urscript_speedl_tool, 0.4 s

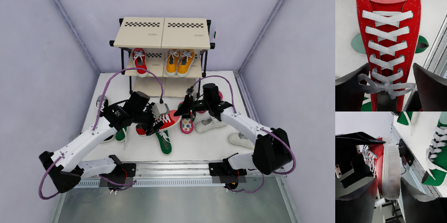R 40 629 345, -96 29 4, 29 95 10, 38. L -70 641 298, 61 75 24, 36 1 -93, 71. Camera 849, -1 86 50, 100 1 0

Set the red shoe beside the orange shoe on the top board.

speedl(in_tool([0.001, 0.000, 0.000, 0.00, -0.01, 0.00]), a=5) # right
rq_move(255) # right
speedl(in_tool([0.003, 0.002, 0.001, -0.02, 0.00, 0.01]), a=5) # left
rq_move(0) # left
